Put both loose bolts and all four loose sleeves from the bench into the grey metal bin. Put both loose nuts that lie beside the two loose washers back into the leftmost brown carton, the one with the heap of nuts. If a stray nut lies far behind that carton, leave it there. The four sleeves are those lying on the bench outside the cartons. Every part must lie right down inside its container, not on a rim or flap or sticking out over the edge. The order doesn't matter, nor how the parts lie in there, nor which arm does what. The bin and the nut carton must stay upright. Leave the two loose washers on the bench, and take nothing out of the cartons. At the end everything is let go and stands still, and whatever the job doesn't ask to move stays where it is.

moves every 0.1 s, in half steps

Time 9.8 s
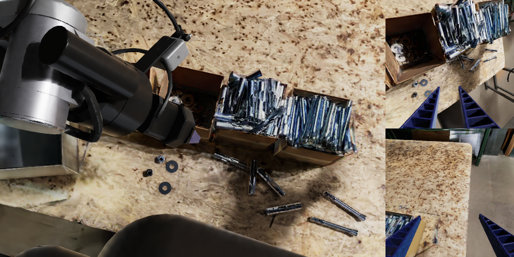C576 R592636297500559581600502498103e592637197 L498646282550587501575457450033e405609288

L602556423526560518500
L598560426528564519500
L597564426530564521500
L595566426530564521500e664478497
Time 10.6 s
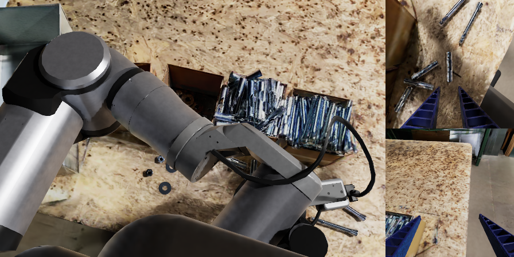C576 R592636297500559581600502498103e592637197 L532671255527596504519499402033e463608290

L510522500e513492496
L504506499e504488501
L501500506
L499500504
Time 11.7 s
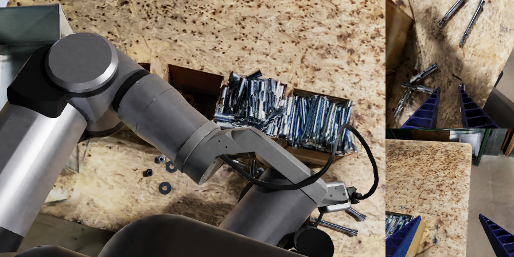C576 R592636297500559581600502498103e592637197 L532673255526597504518499402033e464607289

L460520469486500511500
L450538458482498513500
L448550457480498516500
L468542469488500510500
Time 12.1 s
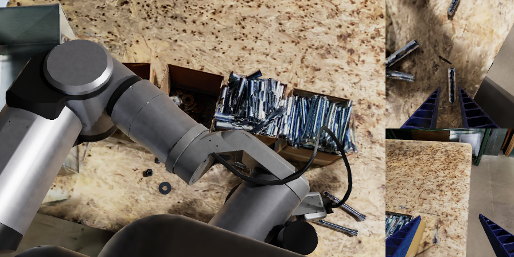C576 R592636297500559581600502498103e592637197 L524680248518598493519490402033e461612289

L489530486e498506498
L499518494498500500467e500498500
L498508500500500500467
L500502502500500500482
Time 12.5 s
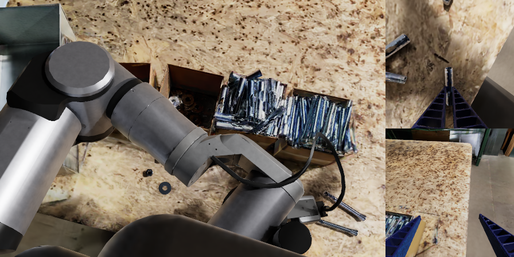C576 R592636297500559581600502498103e592637197 L523684246516598491519488403012e460612289

L500502502500500500489
L500502502500500500489
L500502502500500500489
L495482505500498502490
L487462508498494502490
L462436525496484501490
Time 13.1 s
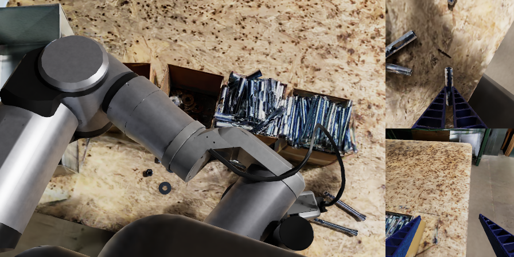C576 R592636297500559581600502498103e592637197 L520678248515598490524487404012e457610291

L434422540492476503490
L416424554495470505490
L407430557495466507490
L398440557497464507490
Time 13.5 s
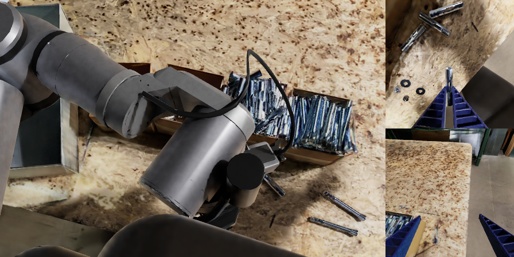C576 R592636297500559581600502498103e592637197 L501663259512599489547485413012e438601296

L398444557499462506490e379438505
L394450555501462508490e377432491
L395450561505460507490
L389456560505460507490
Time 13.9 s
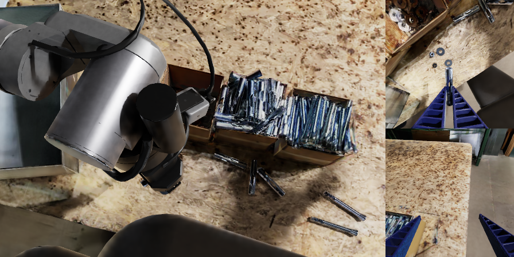C576 R592636297500559581600502498103e592637197 L478652272509599494571489431012e412589293

L387464561507458507490
L385472559507456507490
L385478559507456505490
L385490561509456505490
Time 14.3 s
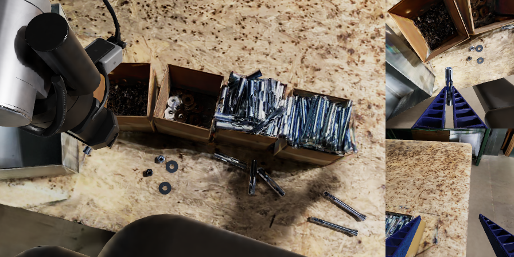C576 R592636297500559581600502498103e592637197 L454646285506600502590496456012e388579278

L383500561509456505490
L384520565509456503490
L386534567509456503490
L395560559505460503490
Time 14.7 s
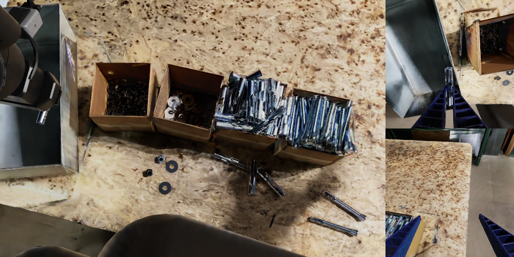C576 R592636297500559581600502498103e592637197 L431651299503599511599499486012e376570260

L405578558505464503490
L421598547502470502490
L434610542500474502490
L459602523498484500490
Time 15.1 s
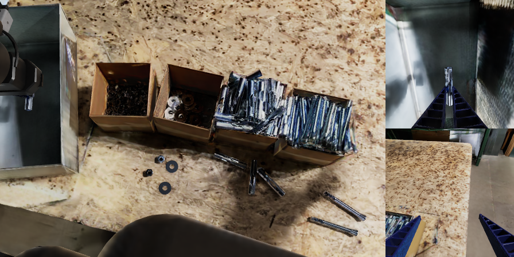C576 R592636297500559581600502498103e592637197 L416670310499599514600500506012e375573260

L476588512498492500490
L489558504
L495536497
L498516500
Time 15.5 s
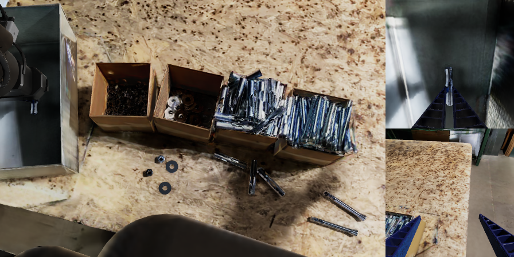C576 R592636297500559581600502498103e592637197 L414681311499599514600500508012e376578263

L500508498
L500504500
hold
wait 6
L500500498500500500519
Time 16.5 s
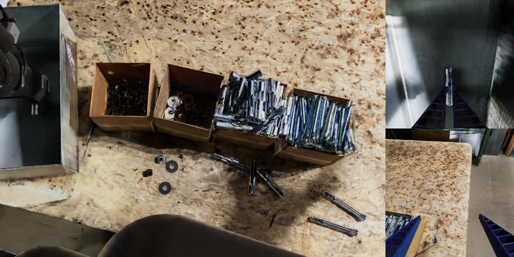C576 R592636297500559581600502498103e592637197 L414681311499599513600500508013e376578263

L500500498500500500519
L502476498500500500514
L503454495500502500500
L520414488501514496500
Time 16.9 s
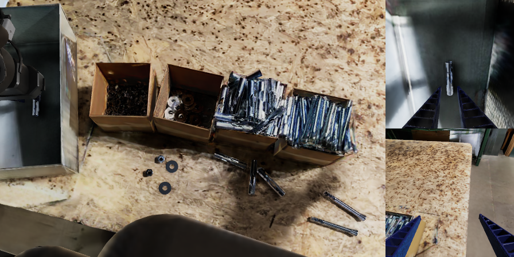C576 R592636297500559581600502498103e592637197 L414675309499599512600500507029e375575261

L536390475499524494500
L559386465499538492500
L577396454498546488500
L596416448500550488500
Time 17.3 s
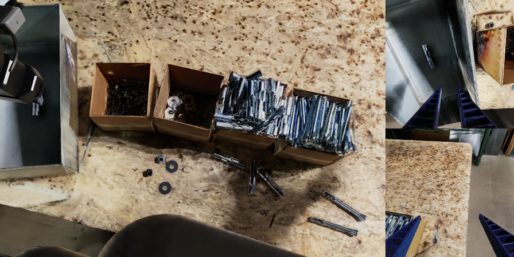C576 R592636297500559581600502498103e592637197 L427653300509599508597493479029e376568256

L608432446500554488500
L622454442500558488500
L627466447504556487500
L630480444503556485500
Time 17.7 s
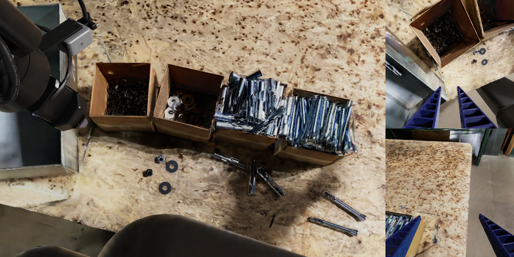C576 R592636297500559581600502498103e592637197 L449645290519598503583486446029e379572265

L631486446505554485500
L631496446508552486500e583568603
L631500448508552486500e601568598
L631506446507552484500
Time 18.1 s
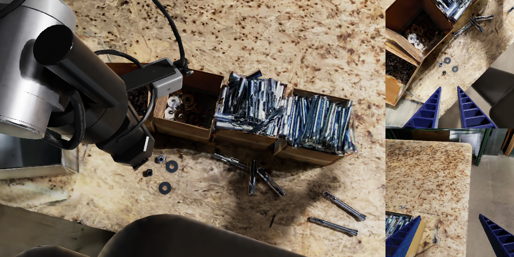C576 R592636297500559581600502498103e592637197 L481645278531595497551481416029e398587287

L627512451509548484500
L627518449509546484500
L627520451510544486500
L625526451510542486500
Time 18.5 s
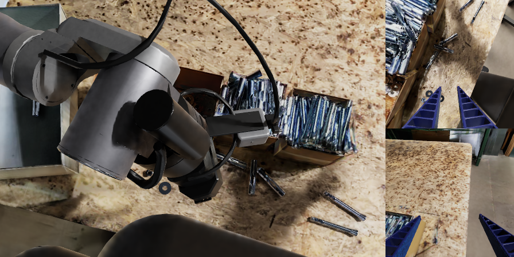C576 R592636297500559581600502498103e592637197 L508649268540591492517484403029e424595296

L626530453510542486500
L622538454510538486500
L623542458512536486500e605546485
L619550459512534486500e599548476
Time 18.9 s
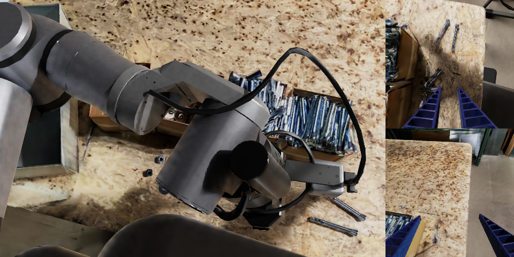C576 R592636297500559581600502498103e592637197 L535657258547587487487493401029e447604295

L616558457510528486500
L599568464507520493500
L588574470505516495500
L558560486504508497500
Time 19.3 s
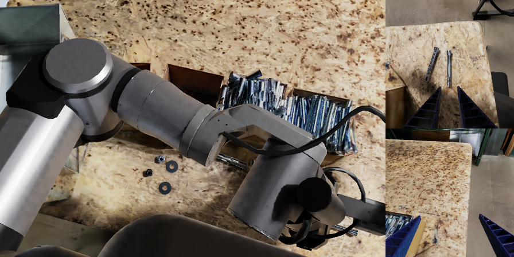C576 R592636297500559581600502498103e592637197 L555670251551585484472499404029e462611289

L529544493
L514520500
L504506497
hold
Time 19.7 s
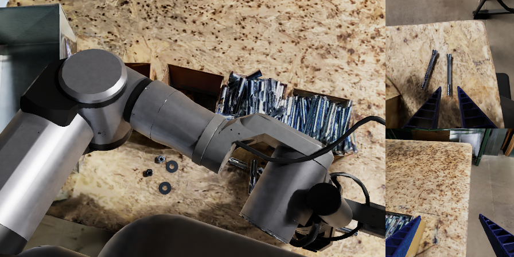C576 R592636297500559581600502498103e592637197 L558674250551585485472499404029e465614287

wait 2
L509514496502502498500
L517530495502504498500
L517540495
L522540496
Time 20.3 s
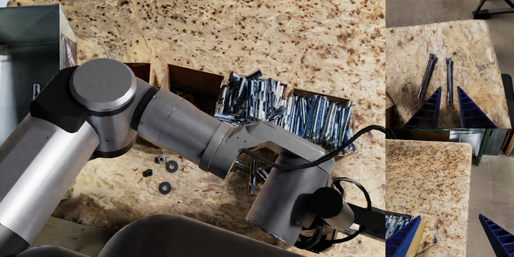C576 R592636297500559581600502498103e592637197 L562680249551584484470500405029e467616285

L516530497e517496491
L510520498e512488498
L505508503502502500471
L500502500500502500471
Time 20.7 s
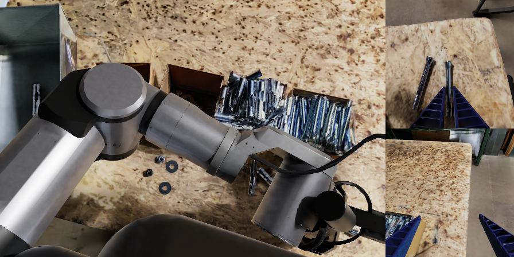C576 R592636297500559581600502498103e592637197 L563684248551584484469500405013e469616283

L500500502500500500485
L501500504500500500490
L501500504500500500490
L500500502500500500490
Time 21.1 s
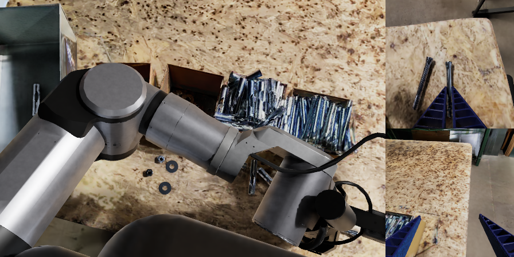C576 R592636297500559581600502498103e592637197 L564684248551584483469500405010e469616283

hold
L491478506500496502490
L483456507498494502490
L452430517493488505490
L419418527490480510490
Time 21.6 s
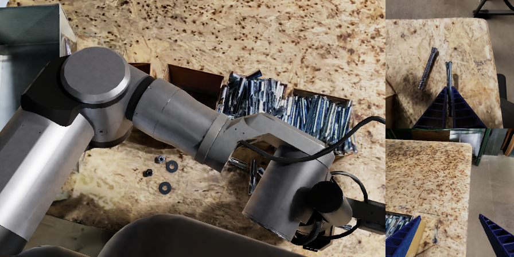C576 R592636297500559581600502498103e592637197 L555674251548586484478495403010e464611288

L400420534490474510490
L390426532488472512490
L382436535488470514490
L383440537488468512490
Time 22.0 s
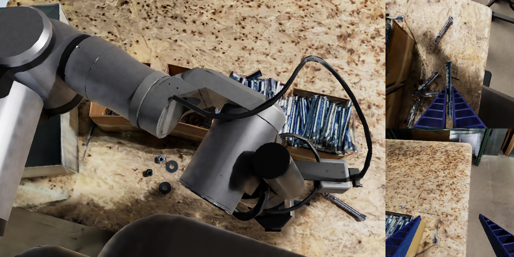C576 R592636297500559581600502498103e592637197 L532660259542590486502484401010e445602296

L379446540490466512490
L377450542490466512490
L375454540492466512490
L376458542494464513490
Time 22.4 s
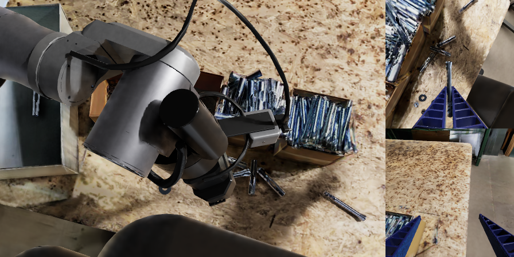C576 R592636297500559581600502498103e592637197 L509651267537592489526479406010e425595297

L376462542496462513490
L374464547496460511490
L372468547498460511490
L373472549500460510490
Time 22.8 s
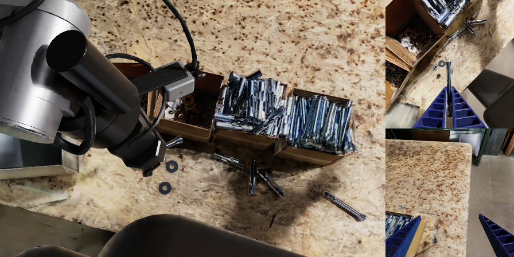C576 R592636297500559581600502498103e592637197 L478643278530595497558479421010e396584285

L373480549502458510490e390456408
L373486553504456509490e403444389
L372494555505458507490
L373500561507456505490
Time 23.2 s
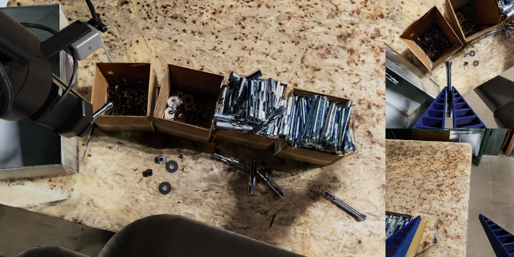C576 R592636297500559581600502498103e592637197 L452640290525597509580485442010e378570262

L376516567509452505490
L378528568511452504490
L392544564515458505490
L405554560517460505490
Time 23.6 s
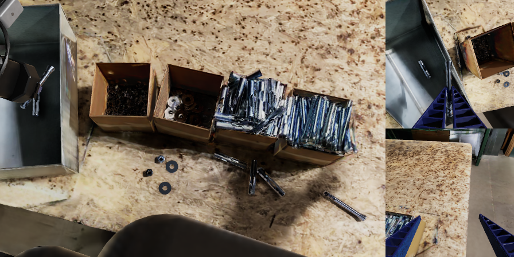C576 R592636297500559581600502498103e592637197 L428647306517595527595492470010e377557244

L436554538514470501490
L458550524513480502490
L471552519513484504490
L475556519515486503490
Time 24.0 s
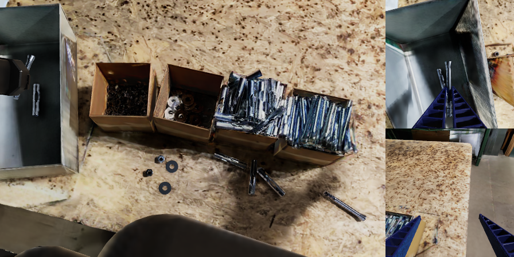C576 R592636297500559581600502498103e592637197 L419655313509591539599496485010e377556244

L486558511513490502490e499514527
L489558506510490500490
L493558505508492501490
L494562503509494503490
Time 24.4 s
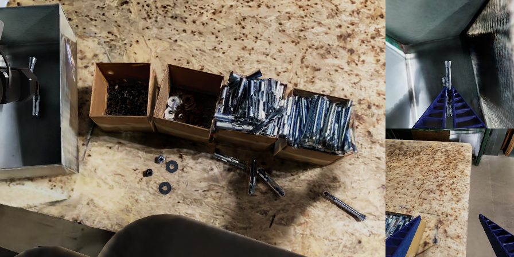C576 R592636297500559581600502498103e592637197 L416668317504586550600499493010e376563250

L496558501507496503490
L499556496502496500490
L498542498
L497530496
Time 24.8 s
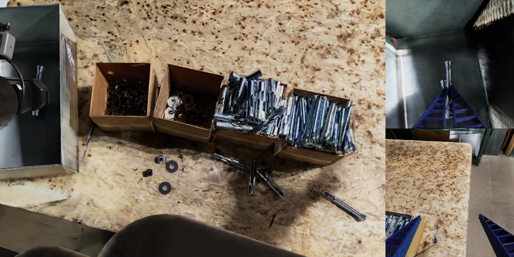C576 R592636297500559581600502498103e592637197 L416678317503585552600499495010e374571255

L498514498
L498504498
hold
hold
hold
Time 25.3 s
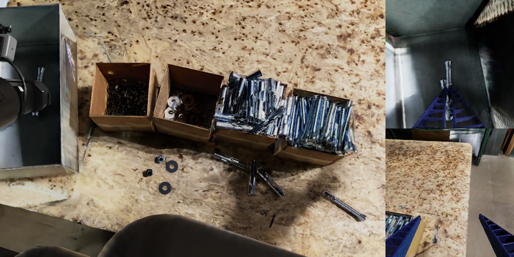C576 R592636297500559581600502498103e592637197 L415679317503585552600500495010e374572256

L500500500500500502520
L500498500500500502520
L504480499500502500515
L506464499
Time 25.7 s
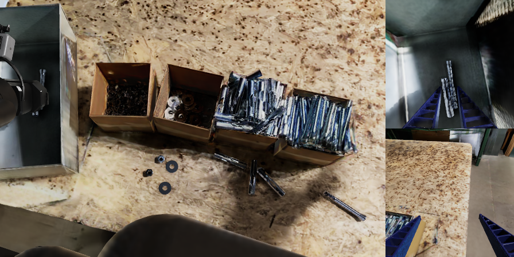C576 R592636297500559581600502498103e592637197 L415677317502586552600501495029e374570255

L511444502498508498500
L516436497492512499500
L516432499492514501492
L522434498492518499492
